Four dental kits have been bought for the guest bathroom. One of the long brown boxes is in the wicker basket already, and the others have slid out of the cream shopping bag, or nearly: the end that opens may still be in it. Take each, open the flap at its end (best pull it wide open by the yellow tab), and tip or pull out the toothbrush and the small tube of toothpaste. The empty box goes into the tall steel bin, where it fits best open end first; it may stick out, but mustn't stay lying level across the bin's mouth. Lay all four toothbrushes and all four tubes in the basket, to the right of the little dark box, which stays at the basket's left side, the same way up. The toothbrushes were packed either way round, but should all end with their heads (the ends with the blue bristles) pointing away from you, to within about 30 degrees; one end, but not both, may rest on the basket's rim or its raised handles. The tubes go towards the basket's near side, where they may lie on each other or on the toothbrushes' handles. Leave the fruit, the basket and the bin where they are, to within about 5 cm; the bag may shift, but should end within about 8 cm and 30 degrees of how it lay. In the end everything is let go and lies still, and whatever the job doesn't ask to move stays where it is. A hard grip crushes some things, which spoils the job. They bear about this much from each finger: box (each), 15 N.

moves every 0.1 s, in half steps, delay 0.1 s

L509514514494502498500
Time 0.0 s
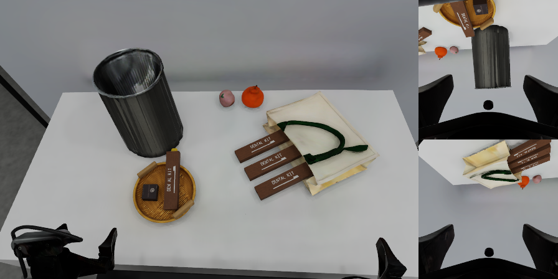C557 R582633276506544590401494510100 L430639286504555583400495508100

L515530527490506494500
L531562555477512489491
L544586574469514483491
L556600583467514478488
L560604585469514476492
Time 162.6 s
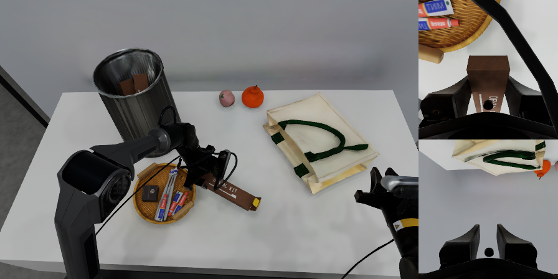C557 R589647319510531595401498511024 L487693335518598493549498587044

L514466497520508539500
L510468502518506531500
L508472504515504523500
L502482504509500514500
L500490502504500506500
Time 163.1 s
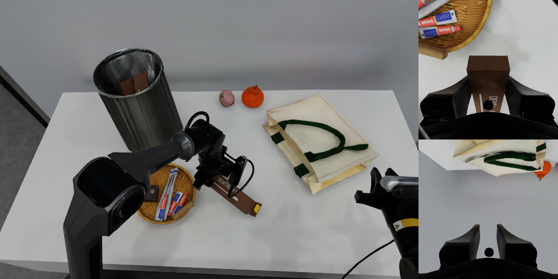C557 R589647319510531594401499511024 L490688334495600503554500584044

L500494502
L502496502
L492490506
L485484511
L467474524502500502500
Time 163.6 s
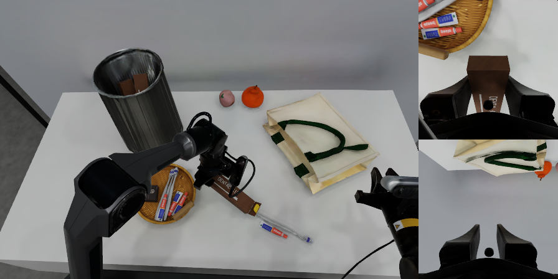C557 R589647319511531594401499512024 L490687334494600504554500584044

L450464535504500504500
L434462545
L424466550
L417474554
L411482556
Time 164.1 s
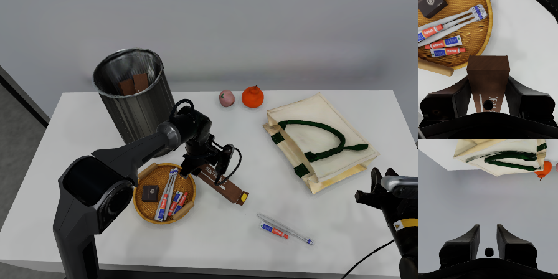C557 R589647319511531594401499512024 L479681342493600505553500585044

L413490556
L417498554500504500500
L436502541
L453506528
L475510513
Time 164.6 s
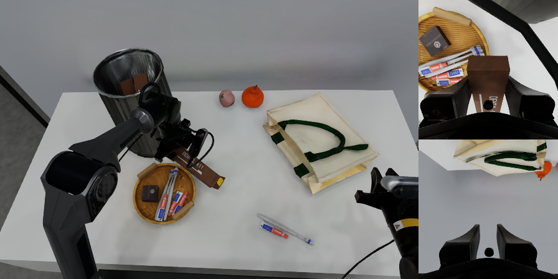C557 R589647319511531594401499512024 L463679353493600506553498585044

L490510504
L496508500
L496508498
L498506498
L498504498
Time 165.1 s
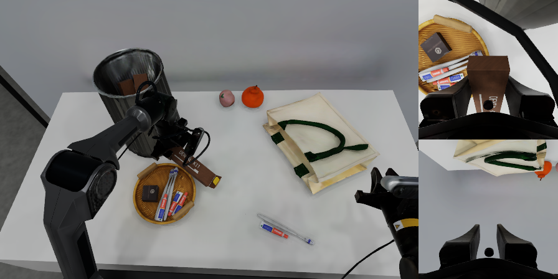C557 R589647319511531594401499512024 L461680354493600506554499584044

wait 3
L494478498506498500500
L490452498512496499500
L484404505528492501500
L479362513544488502500
L479340523556484499500
